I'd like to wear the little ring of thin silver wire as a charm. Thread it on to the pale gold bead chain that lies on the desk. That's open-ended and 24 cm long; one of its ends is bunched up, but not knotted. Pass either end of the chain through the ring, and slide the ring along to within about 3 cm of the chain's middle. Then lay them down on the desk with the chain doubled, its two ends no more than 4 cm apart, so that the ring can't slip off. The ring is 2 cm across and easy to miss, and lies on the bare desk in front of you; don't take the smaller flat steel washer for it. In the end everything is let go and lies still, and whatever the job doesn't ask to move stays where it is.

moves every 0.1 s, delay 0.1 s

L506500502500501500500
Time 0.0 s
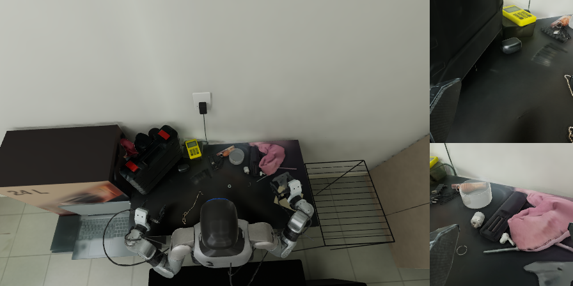C563 R573755336457529586590504544082e569763264 L437759310531528591595496468082e453767246

L511501504500502500500
L516501506499503501500
L516501506499503501500e500494490
L516500506499503501492e499493488
L519499505500504500492
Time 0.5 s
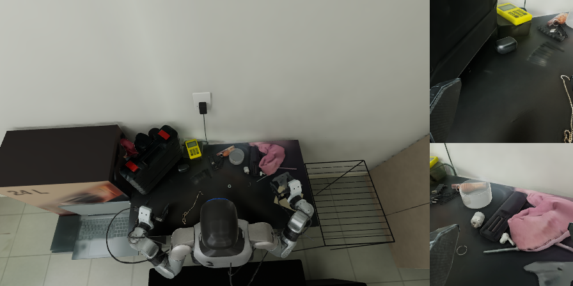C563 R573755336457529586590504544082e569763264 L441760311533530589594496467081e454767246

L520498507501505501495
L519500506500504501500
L518501506500504500500
L518501506500503500500e500497496
L518501506500503501500e499496495
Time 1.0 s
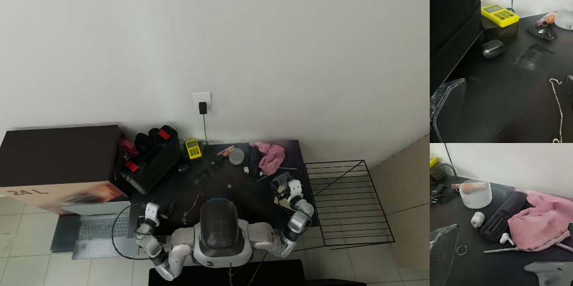C563 R573755336457529586590504544082e569763264 L448760315537531588593497462075e455766244

L518500504500504500500
L517499505500504500495
L517500505500504500495
L519501505500504501500
L519501505500504501500
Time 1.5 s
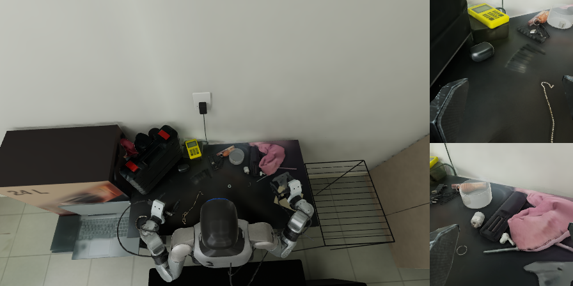C563 R573755336457529586590504544082e569763264 L454761317540532586591497458070e454766243

L518502505499503501500e496497498
L517502506499503501500e489489492
L519501505499504500500
L519499505501504499500
L519499505501504499494
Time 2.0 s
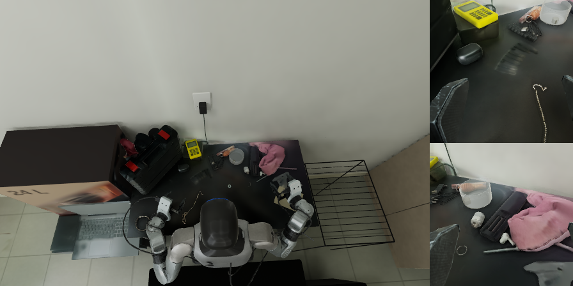C563 R573755336457529586590504544082e569763264 L461763319543535583589498455070e450762241

L520499505501504500494
L521499504501505500500
L522499504501504499500
L521499505501504499500e482484503
L521499504501504499500
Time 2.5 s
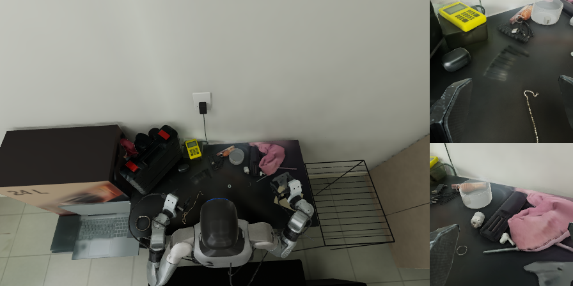C563 R573755336457529586590504544082e569763264 L467764321546536581587500451065e444756240

L520498505501503499500
L517499504500503499500
L518500503500504499495
L517500503500503498495
L519501503500503500500
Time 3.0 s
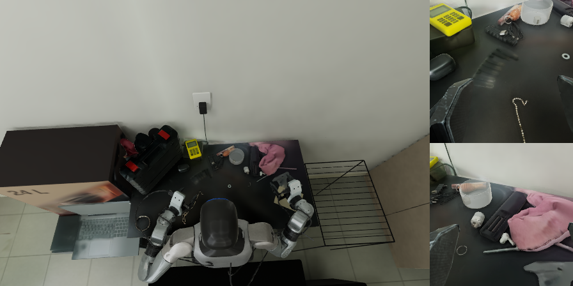C563 R573755336457529586590504544082e569763264 L475765324549537579585500447060e436751245

L520501503500504500500
L520500504500504499500
L519500504500503498500
L519503502499503500500
L516503501499503500500
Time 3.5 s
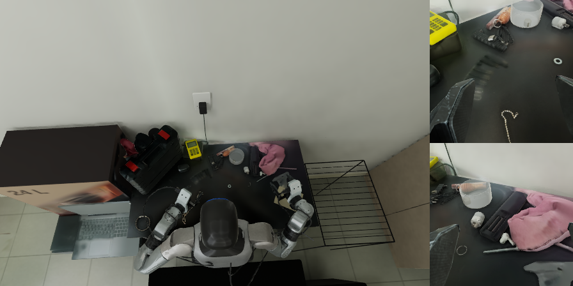C563 R573755336457529586590504544082e569763264 L482766326552538577583501444060e432751252

L517502501499503500494
L517502503500503499494
L518504502499504500500
L517505502499503500500
L516506503499502501500
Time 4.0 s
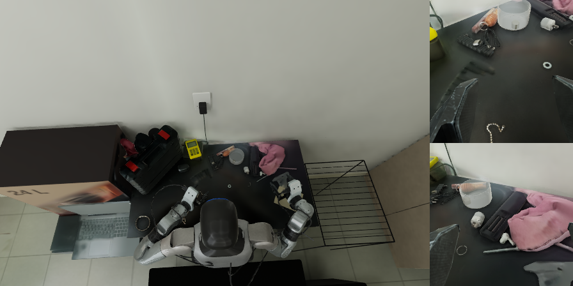C563 R573755336457529586590504544082e569763264 L489767328556538574580501439054e431753260

L516506503499503501500e501506521
L516506504499503501500e501504522
L513505503498503501500
L515504503498502500495
L515505502499502501495
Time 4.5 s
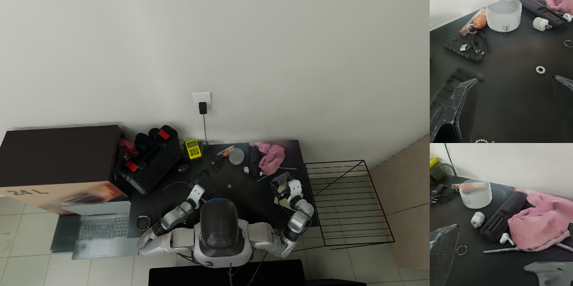C563 R573755336457529586590504544082e569763264 L495769329558540571577501436053e433756268

L516505503499503500500
L515506503499503501500
L515505505500503501500
L516504505501503502500
L515504506501502502500
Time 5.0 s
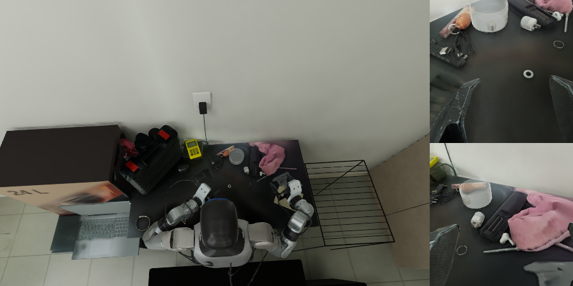C563 R573755336457529586590504544082e569763264 L503772330562541567574499433050e436760275

L512503505
L512504505501502501495e506502514
L513504505501503501494e506501515
L516503506501503501500
L516503506
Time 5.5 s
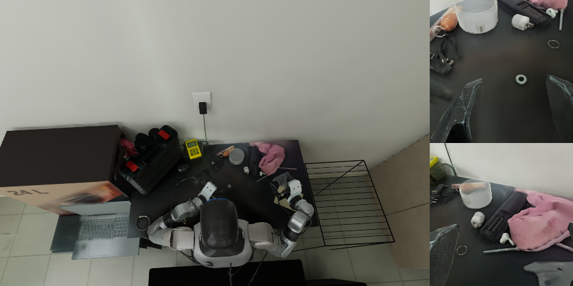C563 R573755336457529586590504544082e569763264 L509774332564543564571499430044e440762281

L516503505501502501500
L515503506501503501500
L515502506502503501500
L513502506502502501500
L513502505502502501495
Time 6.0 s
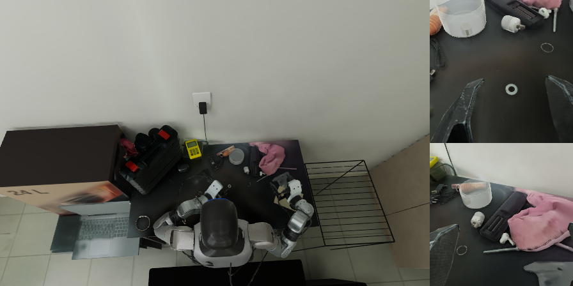C563 R573755336457529586590504544082e569763264 L515777333565544561569499427044e445764286

L514502506502503501495
L515502506502503501500
L516502506502503501500
L516502506502503500500
L516502506502503500500
